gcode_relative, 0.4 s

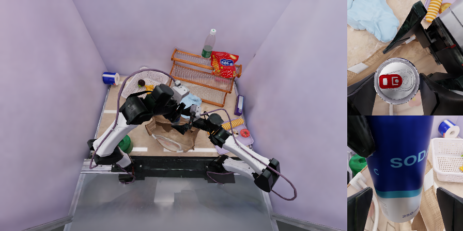R 210 5 307, 31 95 3, 95 -31 -1, 85. L 208 15 395, 49 -61 -63, -75 -66 5, 52. Camera -108 49 967, 45 -4 -89, 0 -100 5

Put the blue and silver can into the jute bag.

T1 G91 G1 X-8.5 Y-38.1 Z31.3 A1.3 B-1.5 C-1.3 S85.4
T2 G91 G1 X-0.5 Y0.8 Z1.1 A-0.2 B-0.1 C-0.1 S45.7
